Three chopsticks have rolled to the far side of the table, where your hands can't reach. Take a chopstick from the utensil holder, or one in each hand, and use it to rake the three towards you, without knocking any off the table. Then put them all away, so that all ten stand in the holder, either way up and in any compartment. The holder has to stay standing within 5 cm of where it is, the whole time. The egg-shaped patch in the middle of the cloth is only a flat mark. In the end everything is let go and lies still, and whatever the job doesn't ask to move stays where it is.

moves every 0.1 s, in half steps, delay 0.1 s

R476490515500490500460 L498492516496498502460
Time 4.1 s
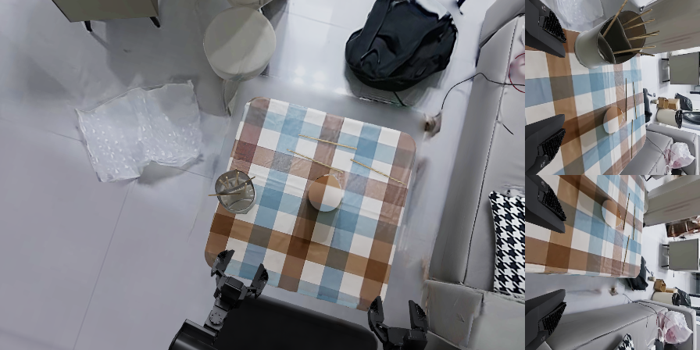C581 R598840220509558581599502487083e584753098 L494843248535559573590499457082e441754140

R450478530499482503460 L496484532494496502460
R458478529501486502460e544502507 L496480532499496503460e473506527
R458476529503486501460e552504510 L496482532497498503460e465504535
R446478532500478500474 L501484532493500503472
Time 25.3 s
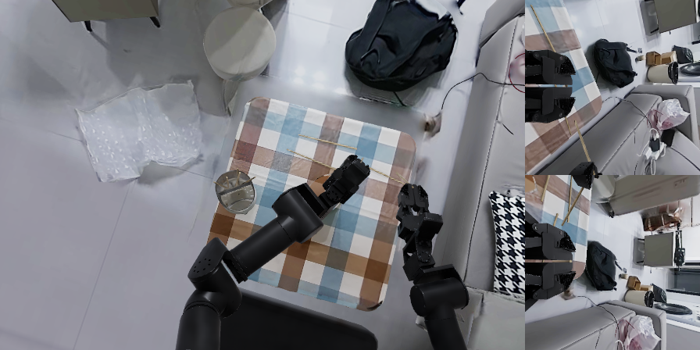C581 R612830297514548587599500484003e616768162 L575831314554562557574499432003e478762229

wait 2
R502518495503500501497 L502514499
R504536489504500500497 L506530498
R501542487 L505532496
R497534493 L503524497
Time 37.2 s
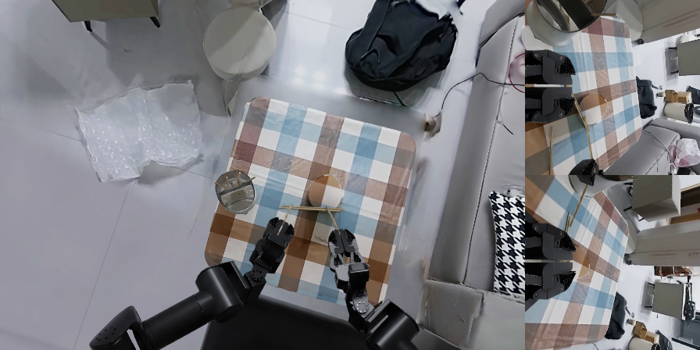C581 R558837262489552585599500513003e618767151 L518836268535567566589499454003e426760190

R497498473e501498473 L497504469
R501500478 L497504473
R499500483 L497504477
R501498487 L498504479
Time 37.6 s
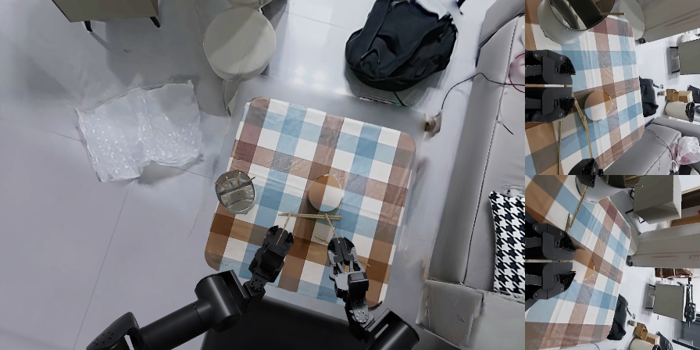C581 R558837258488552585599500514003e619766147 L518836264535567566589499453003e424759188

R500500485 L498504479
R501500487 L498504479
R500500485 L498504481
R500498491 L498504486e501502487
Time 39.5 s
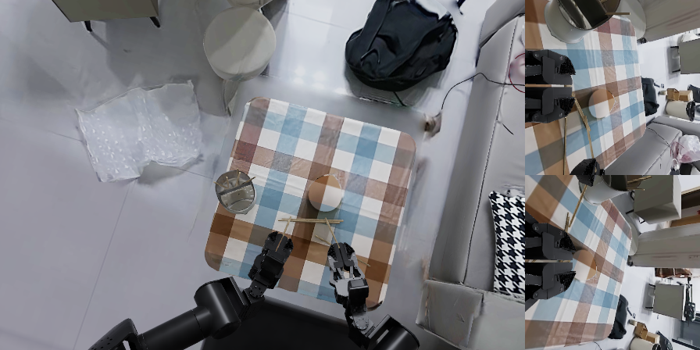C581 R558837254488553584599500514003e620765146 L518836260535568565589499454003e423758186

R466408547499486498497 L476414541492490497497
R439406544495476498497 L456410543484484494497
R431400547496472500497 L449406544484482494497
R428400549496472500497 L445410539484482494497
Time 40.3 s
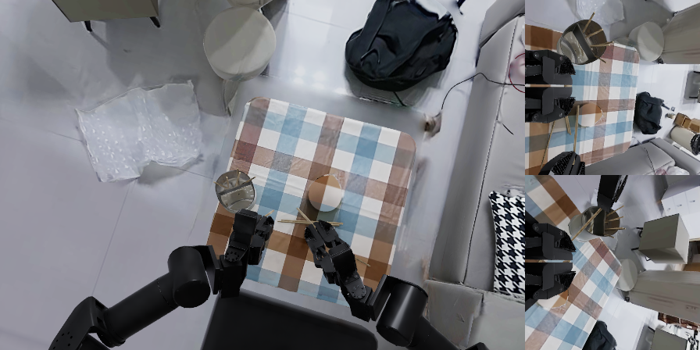C581 R532803269462563567588501548003e619762174 L499801274527581553596483478003e412744197

R433440551497476499497 L435446546487484495497
R440466543495482498497 L438468542489486496497
R441480534494482496497 L440484533487488499497
R460484524497488499497 L461490521491492500497
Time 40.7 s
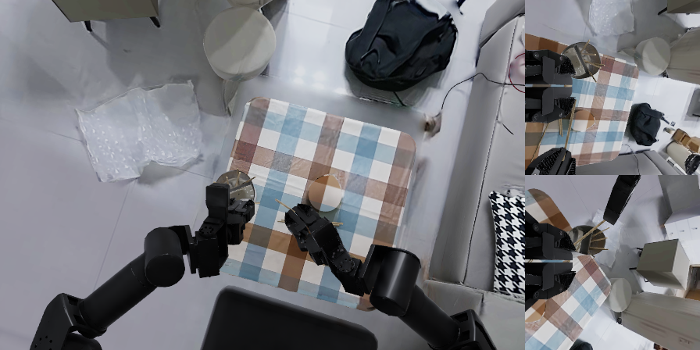C581 R520794276454566560580503559003e611759190 L489793281524584548597478489003e408737200

R463494525497490499497 L456494524493492499497
R449502524495486498497 L449502524490492498497
R446494526496486500497 L447502528493490499497
R462498523497490497497 L458502518493492499497
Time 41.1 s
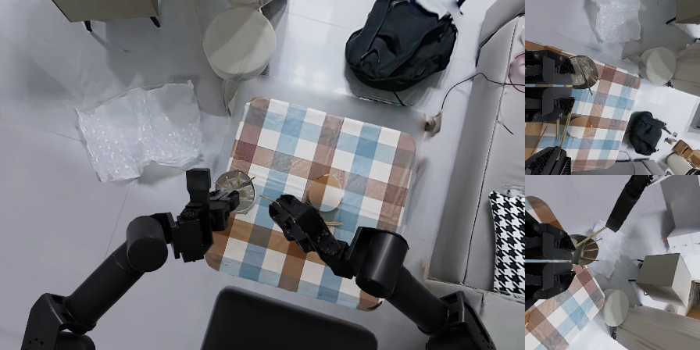C581 R509792282448567553574504568003e604754200 L478792287523587544597476497003e406732202

R476500515497494499497 L474502509495496498497
R478500510497494499497e494474527 L478502510495496498497
R479500511e497472528 L480504509495496498497
R480496513499496498497 L481502511
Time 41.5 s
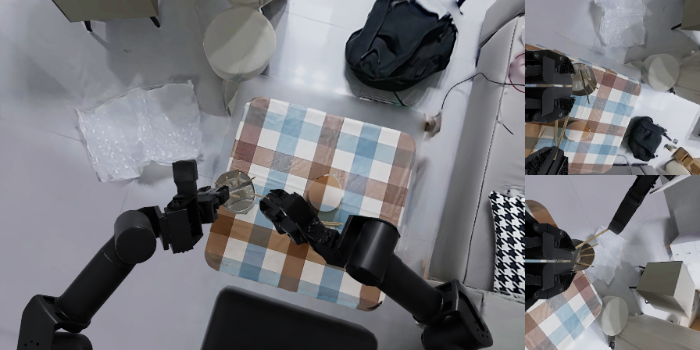C581 R505793284447569550571505570003e601751206 L473792289522588541597475501003e405730202

R483500507 L484498509497498499497
R485498506500496500497 L487500506
R485498506 L487500506498498501497
R485498506498496501497 L487500506497498499497
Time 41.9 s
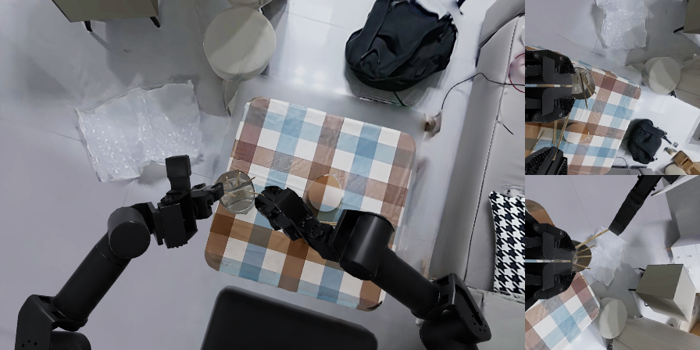C581 R501793286446569548570504572003e600747209 L470792291522589540597475503003e405729203

R485498506e500474520 L488500507
R492496506500498500497e504474518 L492498506
R501500506
hold
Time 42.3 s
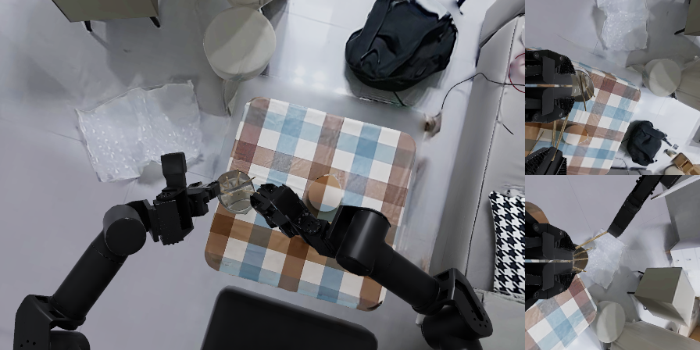C581 R499792287445569547568505573003e599744211 L468792292522589540597474503003e405729203

hold
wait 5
R500518500 L500522500498498501497
R503538503 L500544500
R506554499 L499554498
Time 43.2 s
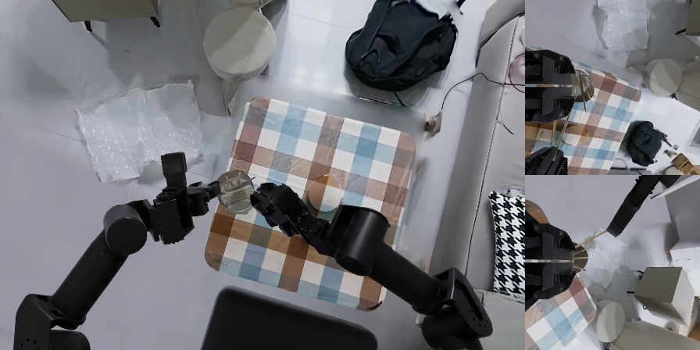C581 R499794287445569547568505573003e599745211 L468795292522589539597474504003e405729203

R507556501 L500554500
R504562500 L503560501
R504570500 L506566499
R500576496e492512492 L508570499
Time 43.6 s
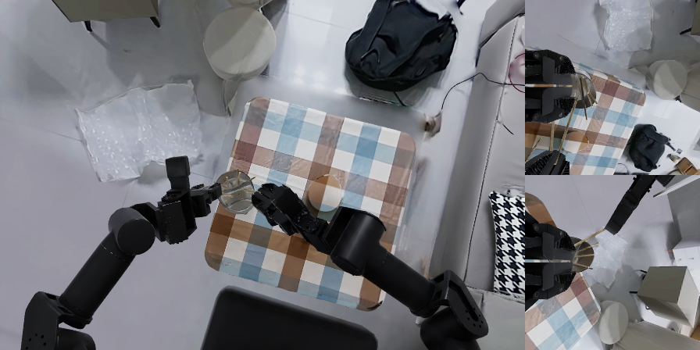C581 R500805288445569547568505573003e599747209 L468807292522589539597475504003e407733203

R498572496e489510494 L508566499
R501556497 L506550499
R501544497 L507540501
R499538498 L505534502
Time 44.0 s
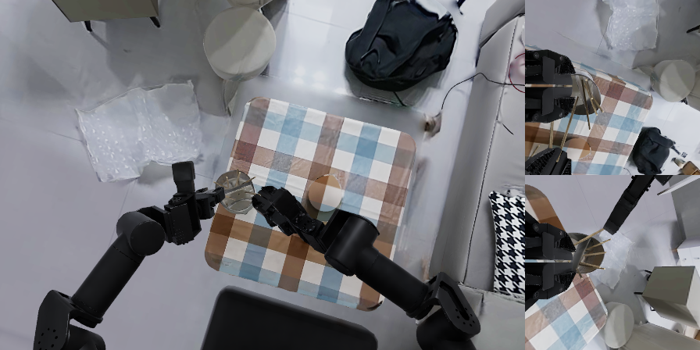C581 R500818289445569547568505573003e597750208 L469820291522590539597475504003e410739203

R500536496 L506530499
R501526497 L505522502
R499522498 L503518503
R499518498 L503516503
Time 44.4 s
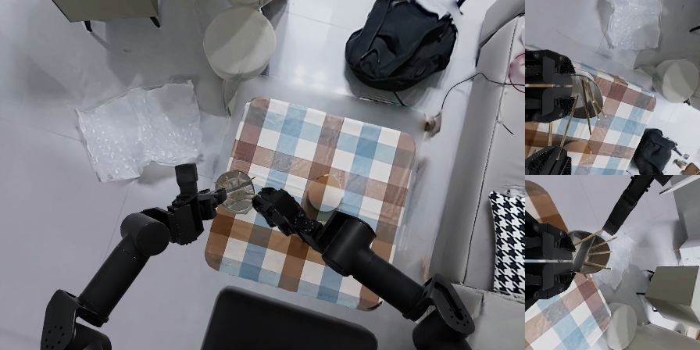C581 R500823288445569547568505573003e595751207 L470824291522590539597475504003e411741203

R501518497 L503514501
R499518498 L503512501
R499516498 L503512503
R498516496 L503514503
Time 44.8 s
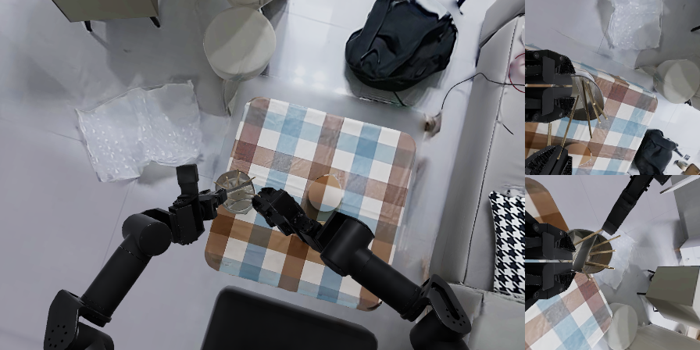C581 R500826289445569547568505573003e594752207 L470827291522590539597475504003e412743203

R499514498 L503510503
R498508496500498500516 L503504501500500500516
R501504497500498500516e502494506 L503500503500500500516
R502502499500500500513 L501500502500500500513
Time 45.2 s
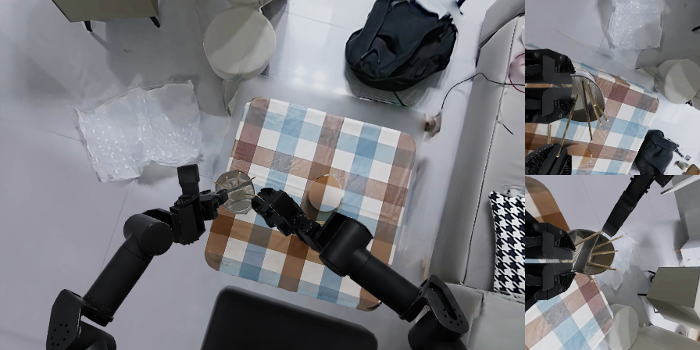C581 R499828288444569546568506573008e593752207 L471829291522590539597475504009e413744203

R508502503501502497506 L502502499500500500505
R504504500 L502502499
R504502498
hold
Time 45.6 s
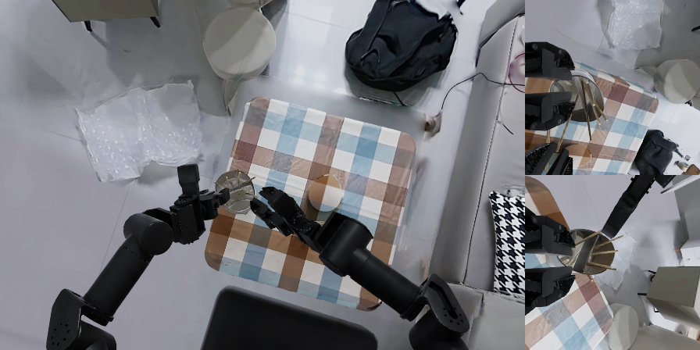C581 R499828288445569547568505573016e593751207 L471829292522590539597475504017e413744203

hold
hold
hold
hold
hold
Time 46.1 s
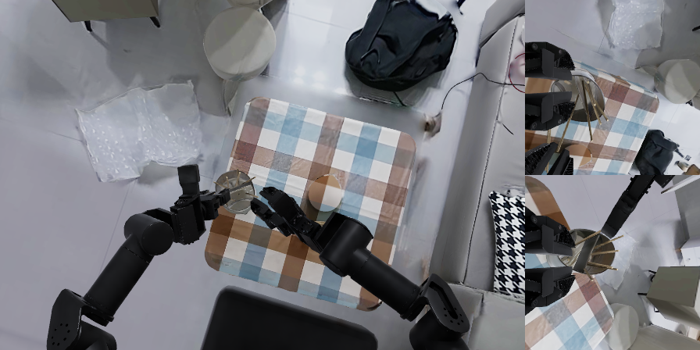C581 R500828288445569547568505573016e594751207 L471829291522590539597475504017e413743203

R519478483 L494466492
R538456468 L489434479
R551452467 L497442477497492499508
R548456470502496504500 L510468474493484499508
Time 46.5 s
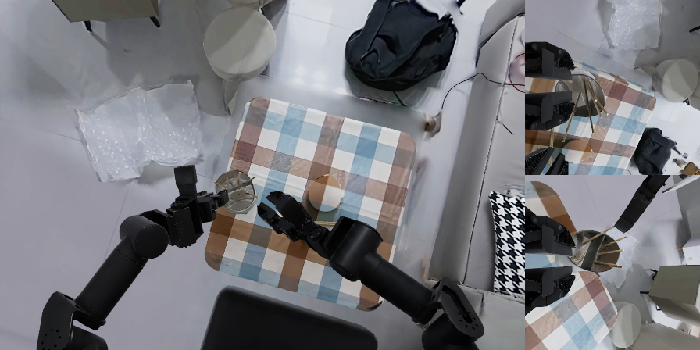C581 R507822283446570547569505573017e603751204 L470820289521590539597475507019e410740201

R553464471 L522478471491482495506
R535476480 L517484479494488496500
R536484482503498501533 L519494483494486496500
R551488478503498501533 L524500481491480495500
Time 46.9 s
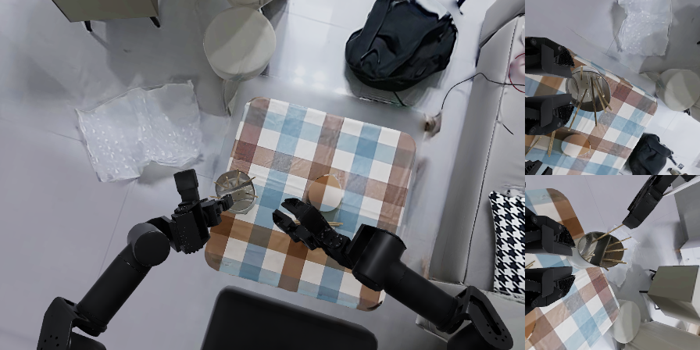C581 R515818279444569546568505574020e614749200 L473817285518591537595474518024e410741198

R568494475502498499525 L532500478489480494500
R541494480503498501510 L524498485494486496500
R540492481 L526496489494486496500
R552492473501496502500 L525500483491482495500
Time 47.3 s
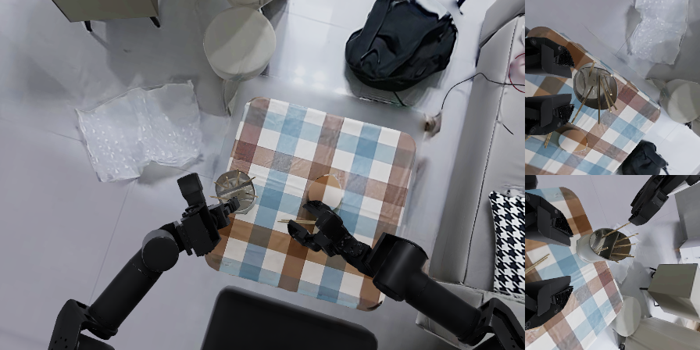C581 R527816275444568547567504574047e624746194 L477817281516593533591473532024e413747196

R568494475 L533498481491480493500
R542496482e531496465 L524498485492486497500
R540494482503498501500e527498462 L527496486494486496500
R551492476503496501500 L528498484491480495500
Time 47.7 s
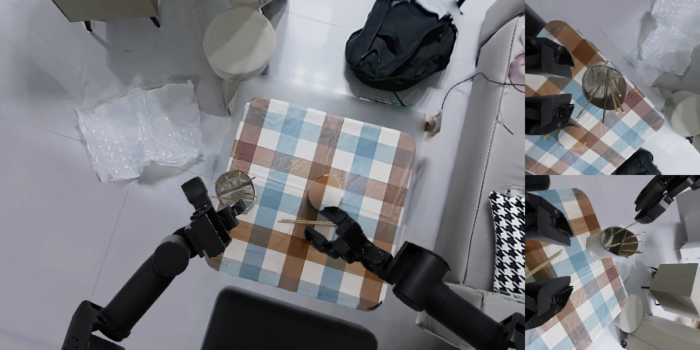C581 R538816270443568546566504575047e633744187 L482817278514595529585473545024e418752195

R570494476 L532498479491480495500
R540492482 L523498488494486496500e503502507
R542494482503498501500 L523498488494486496500e500498511
R551492478 L523500483492482497500
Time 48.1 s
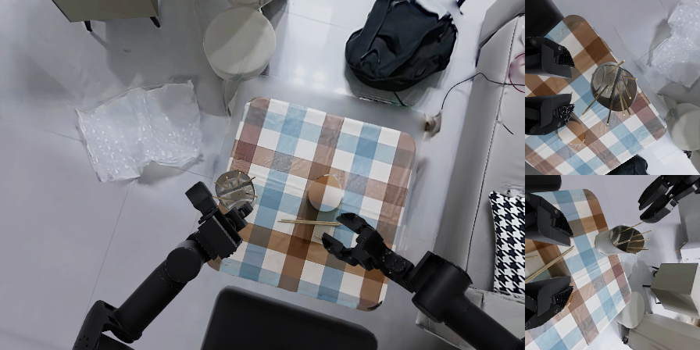C581 R550814266442567547565502576047e641739178 L486817275513596525577474559024e422757194

R569498474500498500500 L532500479489480496500
R541496480 L525500487494486496500
R545496483503498501500 L525504493496486495500e505502515
R552494475 L526512491492482497500e509504520
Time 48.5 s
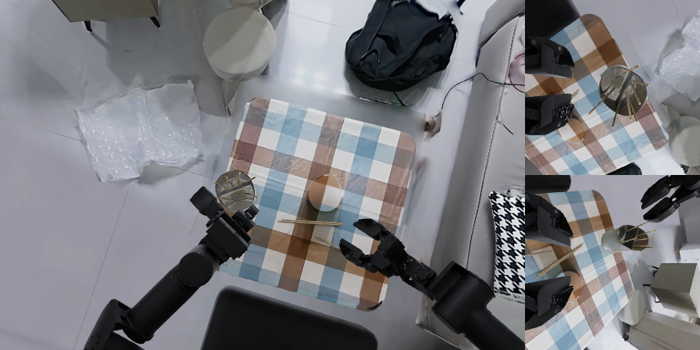C581 R561813262442567547564502577047e646735171 L491817272512597522569476568024e426760194

R569498474 L531516486489482496500
R542498482e513488464 L525512491492486497500
R542496482503498501500e511488465 L523518497492486497500
R553492477 L528526499492480497500e520510522
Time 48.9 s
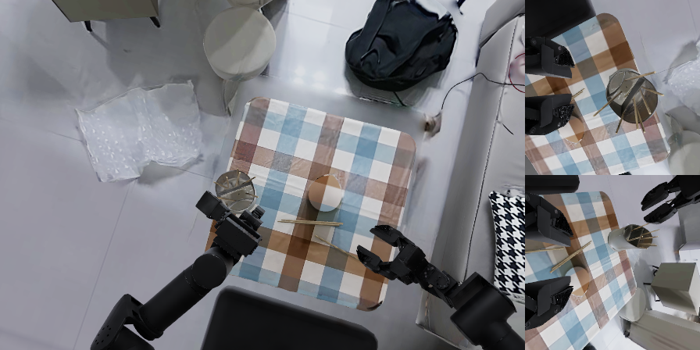C581 R572812258441566547563501577048e650730163 L496820270512598517559479578024e430762196

R572496475502498499500 L533532496489478496500e523508527
R548498486 L523522499495488498500
R543500488 L529534501492484497500
R543496483 L535550506489476496500
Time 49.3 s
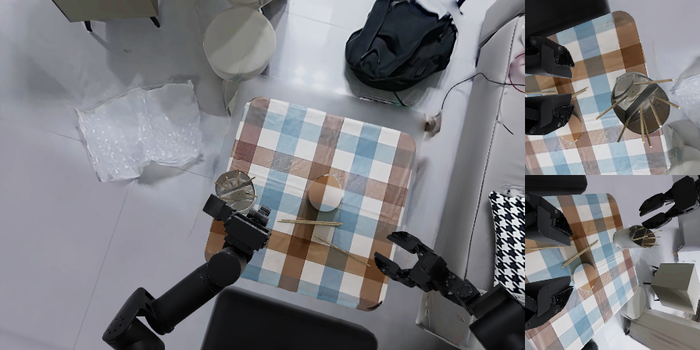C581 R583811253440565547562501579048e653725156 L502827270512598513546483587024e436765200

R548500486502498499500 L538548503489478496500e540516522
R525500491 L537548506489478496500e538510527
R507502497 L538554507489478496500
L537550506489478496500
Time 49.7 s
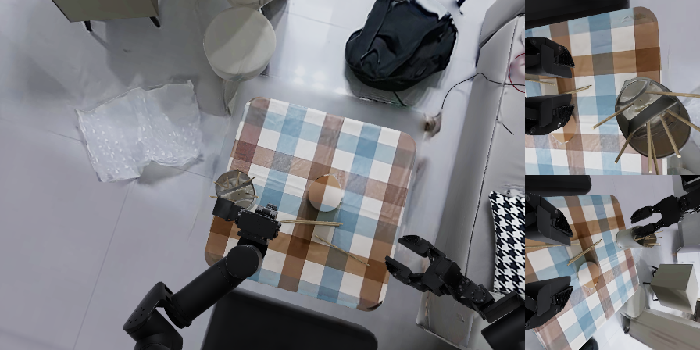C581 R589811251440565547561500579048e654723153 L509837271513599508532488594024e445769203

L537550506489478494500
L541554508489476494500
L535550506489476496500e548504525
L530552509492480497500e539500529
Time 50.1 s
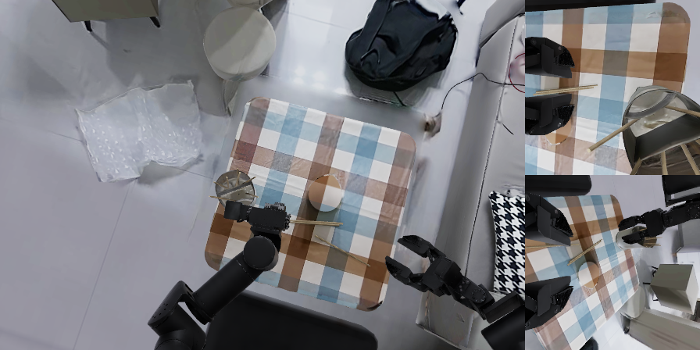C581 R589811251440565547561500579048e654722153 L516848272516599503515495599024e457772204

L526552509492486497500
L523548503492488497500
L518538505495488498500
L511522504497494499500
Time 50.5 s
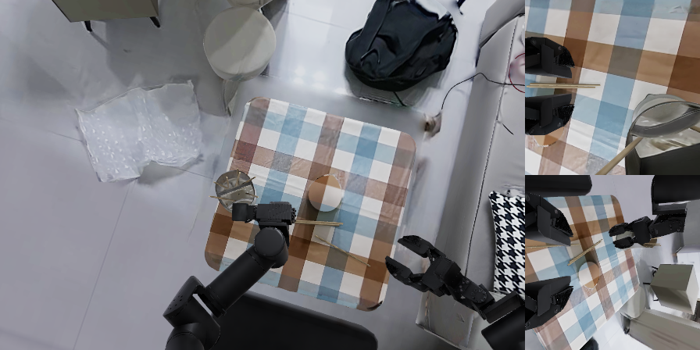C581 R589811251440565547561500579048e654723153 L521859274517599500504500600024e465772208

L504518505e501494517
L501520506e495492519
L497520503
L499516503
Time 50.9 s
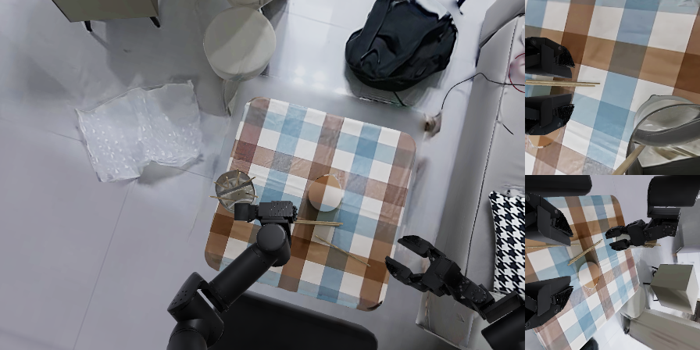C581 R589811251440565547561500579048e654723153 L522863275517599499503500600024e467772211

L503514501
L503512501
L503512501
L501514502e497494514
